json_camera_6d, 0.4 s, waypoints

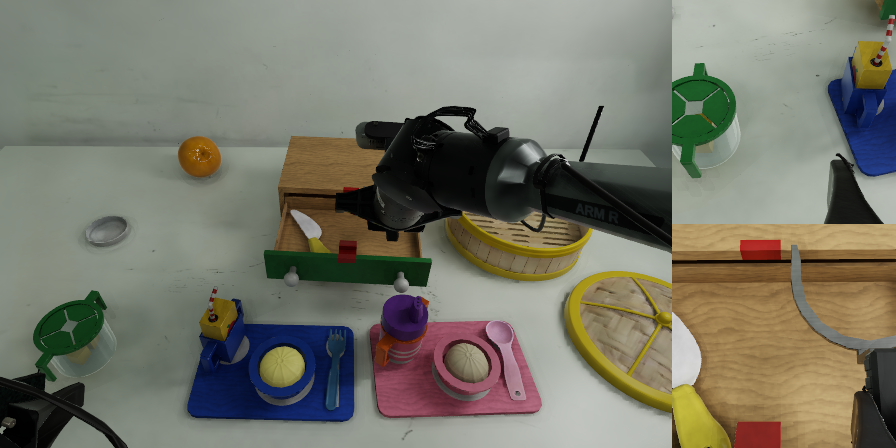R 74 -8 579, 3 19 98, 100 5 -4, 15. L -235 140 360, 19 -11 98, 97 17 -17, 32. Camera 520, 1 -74 -67
{"right": {"position": [0.074, -0.008, 0.579], "rotation": [0.057, -0.980, 0.192, 0.998, 0.051, -0.036], "gripper": 0.015}, "left": {"position": [-0.235, 0.140, 0.360], "rotation": [0.148, -0.979, -0.142, 0.970, 0.171, -0.170], "gripper": 0.032}}

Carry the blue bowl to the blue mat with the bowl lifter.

{"right": {"position": [0.073, -0.002, 0.588], "rotation": [0.060, -0.970, 0.237, 0.998, 0.055, -0.030], "gripper": 0.000}, "left": {"position": [-0.235, 0.140, 0.360], "rotation": [0.149, -0.979, -0.142, 0.970, 0.172, -0.170], "gripper": 0.032}}
